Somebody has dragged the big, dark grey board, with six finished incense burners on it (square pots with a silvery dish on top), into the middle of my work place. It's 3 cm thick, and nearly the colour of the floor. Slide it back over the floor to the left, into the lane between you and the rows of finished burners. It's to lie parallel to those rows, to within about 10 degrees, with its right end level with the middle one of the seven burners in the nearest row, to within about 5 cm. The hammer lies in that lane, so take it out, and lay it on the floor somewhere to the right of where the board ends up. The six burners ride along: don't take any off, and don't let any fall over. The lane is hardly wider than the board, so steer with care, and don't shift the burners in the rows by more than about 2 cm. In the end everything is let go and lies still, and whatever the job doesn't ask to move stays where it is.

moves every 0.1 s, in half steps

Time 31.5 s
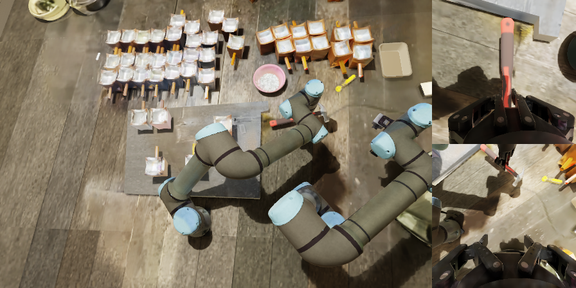C572 R628788329500600500566500575087 L566845384500600500481500598025

L499532502
L500534500
L500534500
L498532499
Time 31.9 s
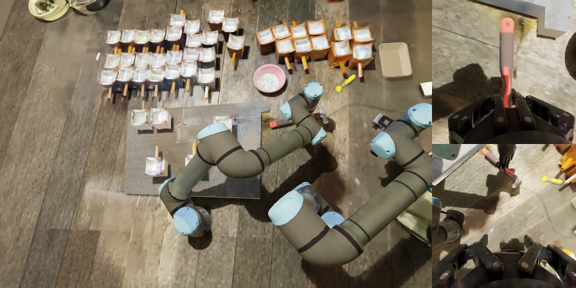C572 R628788329500600500566500575087 L566851384500600500481500598025

L498522499
L498514499
L500514500
L500510500500500500527
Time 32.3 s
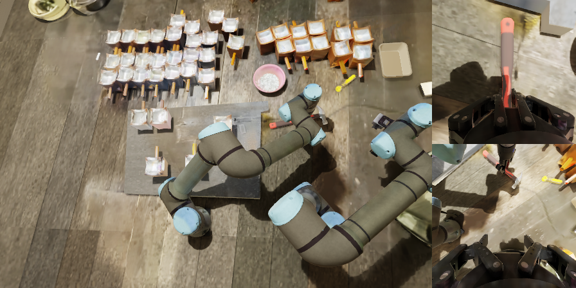C572 R628788329500600500566500575087 L566854384500600500481500598025

L500506500500500500527
L500502500500500500527
L500502500500500500518
L498502499500500500506
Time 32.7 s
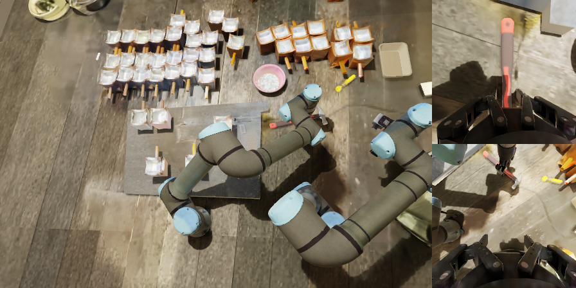C572 R628788329500600500566500575087 L566854384500600500481500598052

hold
hold
hold
hold
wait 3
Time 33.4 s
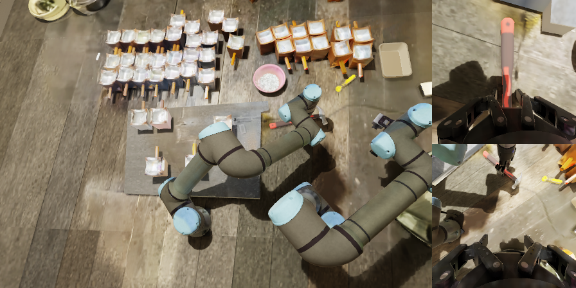C572 R628788329500600500566500575087 L566854384500600500481500598052

L500486500500500500536
L500474500500500500536
L500464500500500500535
L501464503500500500521
